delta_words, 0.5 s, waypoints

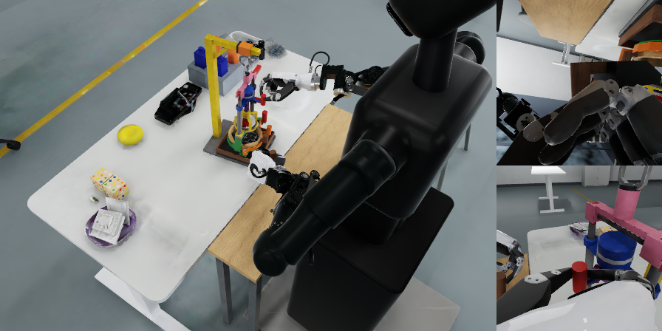R 51 888 979, -79 22 -58, -60 -1 80, 15, tips -15 126 190, -16 169 200, -26 128 150, -48 134 143, -69 139 137. L 85 979 825, 47 24 85, -88 20 43, 19, tips 57 137 190, 60 179 201, 60 135 146, 80 139 136, 101 145 128. Camera 1143, 0 78 62, 100 0 0

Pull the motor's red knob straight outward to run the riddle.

R right 13 down 3 near 5 tipaway 1 close 15 L away 1 tipaway 0 close 19t500498501i500498500
